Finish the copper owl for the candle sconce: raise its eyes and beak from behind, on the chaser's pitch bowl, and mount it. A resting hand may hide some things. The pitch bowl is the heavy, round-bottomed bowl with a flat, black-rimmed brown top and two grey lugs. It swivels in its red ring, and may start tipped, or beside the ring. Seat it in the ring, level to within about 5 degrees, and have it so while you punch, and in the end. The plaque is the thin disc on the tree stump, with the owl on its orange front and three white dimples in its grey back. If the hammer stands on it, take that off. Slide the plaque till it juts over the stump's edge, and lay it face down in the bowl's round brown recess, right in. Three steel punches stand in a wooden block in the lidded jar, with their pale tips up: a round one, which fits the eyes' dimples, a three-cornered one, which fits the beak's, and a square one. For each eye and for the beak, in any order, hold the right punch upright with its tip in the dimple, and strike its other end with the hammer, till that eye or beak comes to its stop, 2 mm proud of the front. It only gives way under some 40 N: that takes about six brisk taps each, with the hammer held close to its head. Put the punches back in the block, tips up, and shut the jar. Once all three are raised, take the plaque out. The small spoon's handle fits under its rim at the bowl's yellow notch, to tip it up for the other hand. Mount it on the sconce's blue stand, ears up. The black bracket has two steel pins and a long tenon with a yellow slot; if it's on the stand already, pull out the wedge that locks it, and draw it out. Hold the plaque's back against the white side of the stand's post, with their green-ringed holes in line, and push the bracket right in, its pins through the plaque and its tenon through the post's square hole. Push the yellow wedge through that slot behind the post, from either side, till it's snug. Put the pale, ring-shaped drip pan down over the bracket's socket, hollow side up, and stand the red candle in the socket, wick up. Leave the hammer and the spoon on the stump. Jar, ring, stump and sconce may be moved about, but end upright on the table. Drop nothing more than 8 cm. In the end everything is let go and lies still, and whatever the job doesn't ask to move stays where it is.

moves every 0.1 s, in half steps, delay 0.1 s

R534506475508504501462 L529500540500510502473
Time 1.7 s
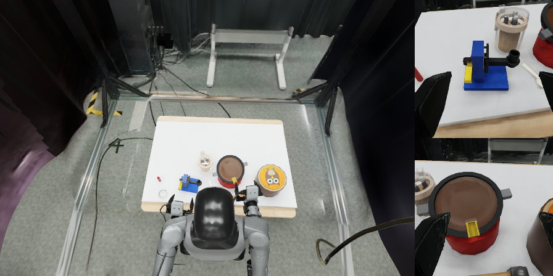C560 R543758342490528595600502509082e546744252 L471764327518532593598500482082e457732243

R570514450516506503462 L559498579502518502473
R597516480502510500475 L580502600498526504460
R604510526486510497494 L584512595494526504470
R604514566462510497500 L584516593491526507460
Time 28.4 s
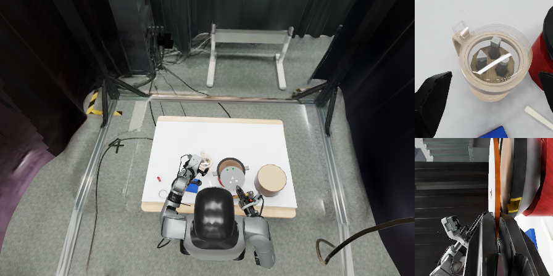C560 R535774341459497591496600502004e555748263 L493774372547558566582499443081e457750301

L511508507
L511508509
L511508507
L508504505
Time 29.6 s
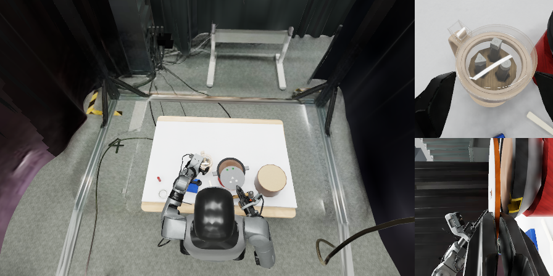C560 R534773342459496591496600502004e555748263 L494776374547558566582499443073e458750303

L502498502500500502495
L502498502500500502495
L502498502502500500508
hold
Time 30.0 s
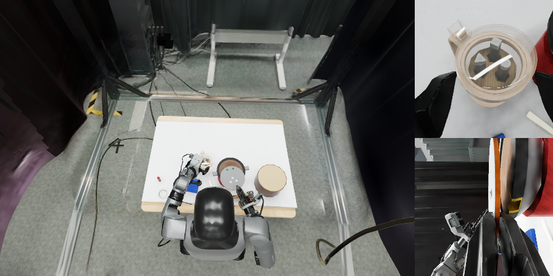C560 R534773342459496591496600502004e555748263 L494776374547559566582499443072e458750303

hold
hold
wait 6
L502490502484500497500
L500482502467502493500
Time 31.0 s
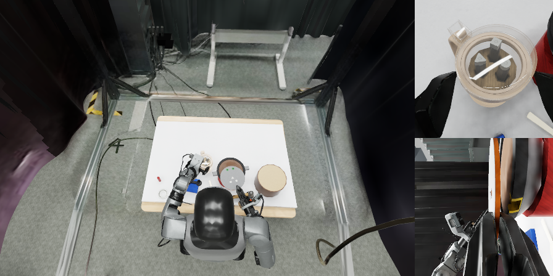C560 R534773342459496591496600502004e555748263 L494776374547559566582499443072e459750304

L498480502455500488500
L496478502453500486500
L494480502451498486500
L494482502451498486500
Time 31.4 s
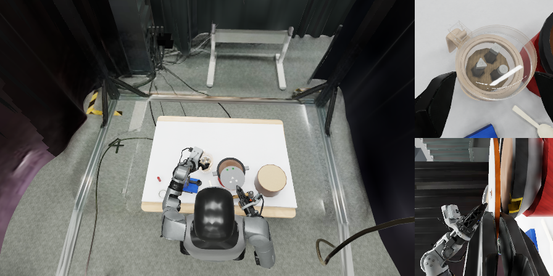C560 R534773342459496591496600502004e555748263 L494772375550570551581482444072e460743314

L494484502453498486500
L496486502455500486500
L496490500459500487500
L500490500463500487500
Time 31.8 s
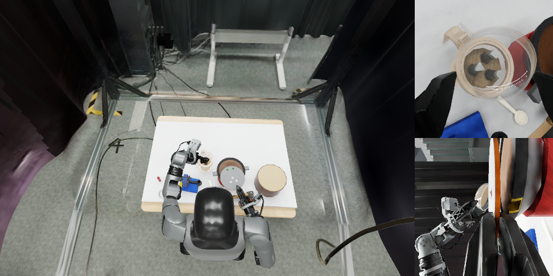C560 R534773342459496591496600502004e555748263 L494768377555577533580464452072e461733324

L500498496475500490500
L503500494487500493500
L503502492494500497514
L503502492494500497510
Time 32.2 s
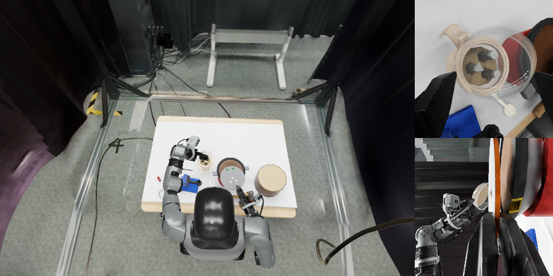C560 R534773342459496591496600502004e555748263 L493767378557578524578456456074e462725328

L503500494496500496507
L504498496
L504494498
L504494498
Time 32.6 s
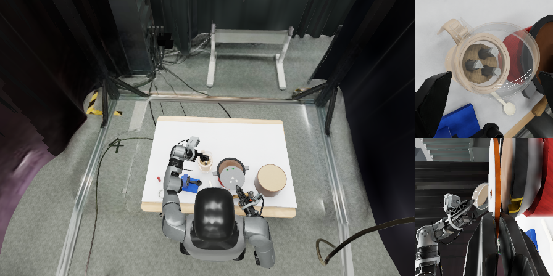C560 R534773342459496591496600502004e555748263 L493768377557579523578455457081e462727327

L505488490514498495500
L506482481530498496500
L510464479546496492500
L511452485552496494500
L513452485552496494500
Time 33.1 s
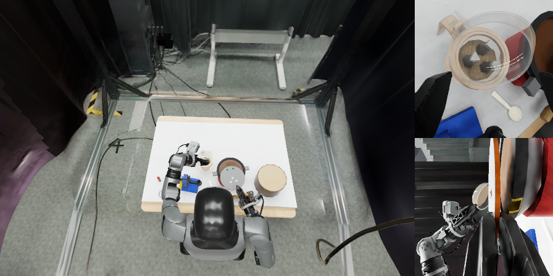C560 R535773342459496591496600502004e555748263 L494768373558572539579464451081e459739318

L509458483550496496500
L511470483552496496495
L514482481550496496495e487544421
L518494480552498496495e487538415
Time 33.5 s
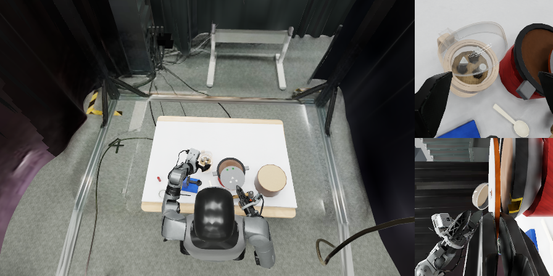C560 R535773342459496591496600502004e555748263 L495765370557559557580476446079e459748307

L530496477552500494495
L528500476552500496495
L528500478552498496495
L521508486540500497495
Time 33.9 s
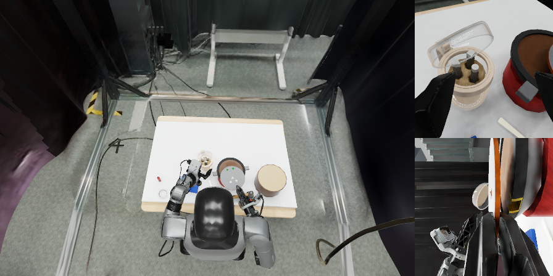C560 R535773342459496591496600502004e555748263 L497766366556539573582490443072e458753292

L516516497530500498495
L507520511516502499495
L498526522504502500495
L493518533498502500495
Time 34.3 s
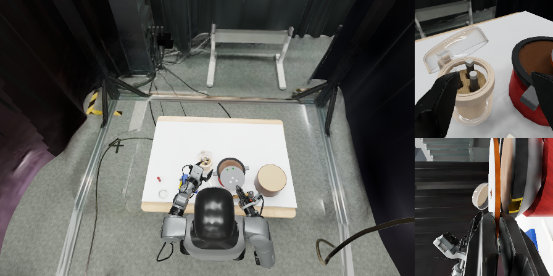C560 R535773342459496591496600502004e555748263 L499768367555525580582500443066e459754287

L489510537496500500495
L487490537496500498495
L489474537496500498495
L487466537494500498495
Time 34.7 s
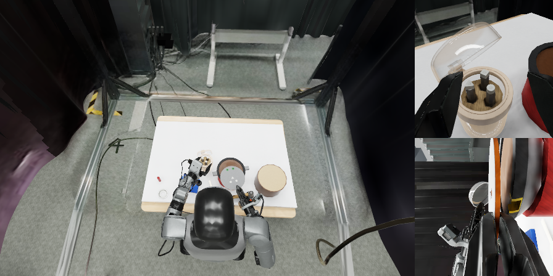C560 R535773342459496591496600502004e555748263 L498767375555524580582502443059e459753294

L485466541494500498495
L483472542496500498495
L485484539494500498495
L485496531494500498495
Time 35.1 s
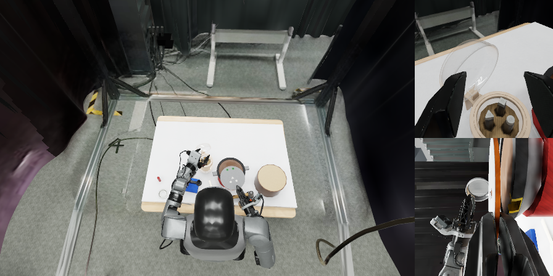C560 R535773342459496591496600502004e555748263 L496759383555523580582502443052e459751302

L490500519494500498495
L489502515496500498495
L491500517498500498495
L492500519498500498495
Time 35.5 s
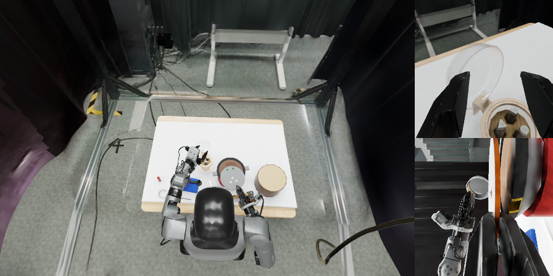C560 R535773342459496591496600502004e555748263 L494759387555525580582501443046e459749305

L493500513498500498495
L495500510498502498495
L493498513498500498495
L491498517498500498495
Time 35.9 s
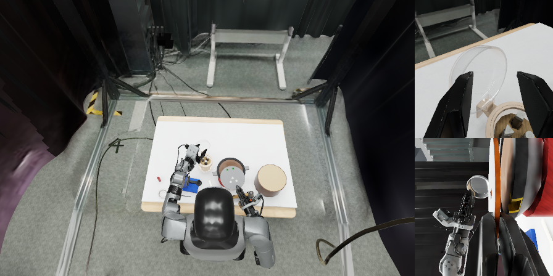C560 R535773342459496591496600502004e555748263 L494759389556525579582500442040e459748307

L493498515498500498495
L495498508500500498495
L494498504500500498495
L496496502500500498495
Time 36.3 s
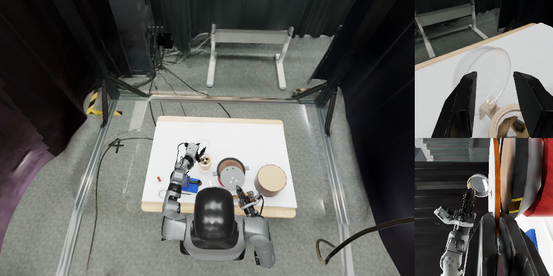C560 R535773342459496591496600502004e555748263 L494759391556525579582500442033e459747309

L496498502498500498495
L496496502498500498495
L496496502500500498495
L496498500500500498495
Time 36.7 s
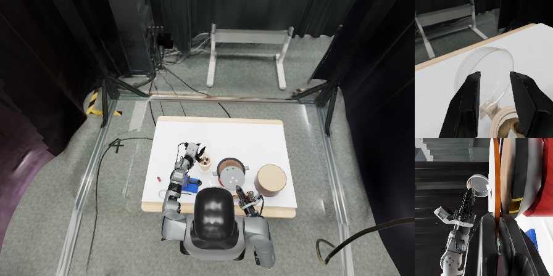C560 R535773342459496591496600502004e555748263 L494759391556525579582500442026e459747309

L496496500500500498495
L496498500498500498495
L496500500498500500495
L496500500498500500495
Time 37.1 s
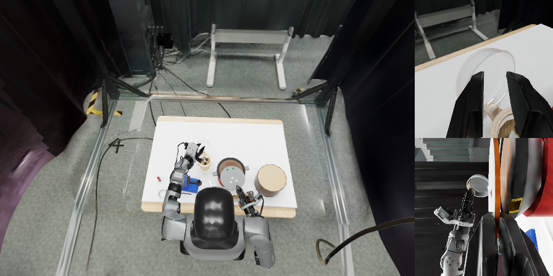C560 R535773342459496591496600502004e555748263 L494759391556525579582500442020e459747309

L498498500498500498495
L498498500498500498495
L498498500498500498495
L498496500500500498495
